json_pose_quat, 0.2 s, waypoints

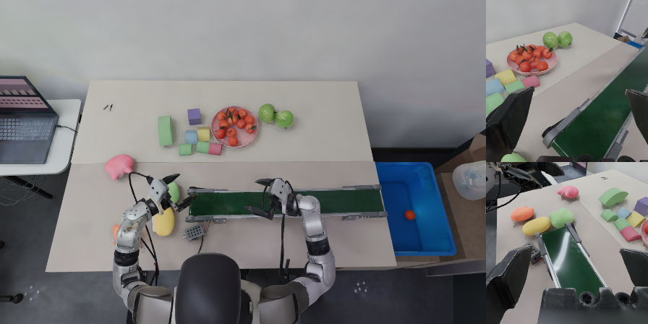R 298 -94 217, 28 90 -34, 93 -34 -12, 85. L 332 112 215, 64 -73 -25, -73 -68 9, 85. Camera 33 -48 1066, 41 -2 -91, 0 -100 2
{"right": {"position": [0.298, -0.094, 0.217], "rotation": [0.368, -0.688, -0.442, -0.442], "gripper": 0.085}, "left": {"position": [0.332, 0.112, 0.215], "rotation": [0.278, 0.735, -0.290, 0.546], "gripper": 0.085}}

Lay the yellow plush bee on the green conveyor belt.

{"left": {"position": [0.313, 0.136, 0.203], "rotation": [0.241, 0.771, -0.252, 0.532]}}
